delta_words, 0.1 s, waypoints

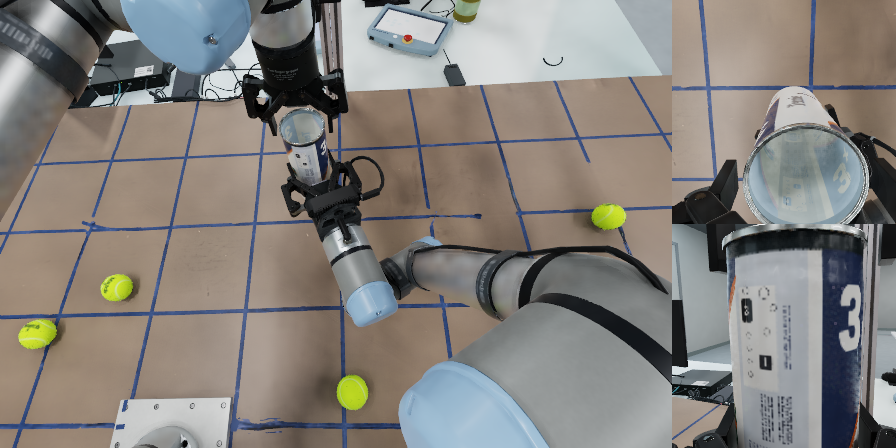R -81 500 365, -37 0 93, 93 0 37, 74. L -77 407 358, 0 100 0, 100 0 3, 88. Camera 784, -5 91 41, 100 6 0

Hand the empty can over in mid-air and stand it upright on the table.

R down 1 near 1 tipaway 0 close 40 L left 1 down 14 near 1 tipaway 0
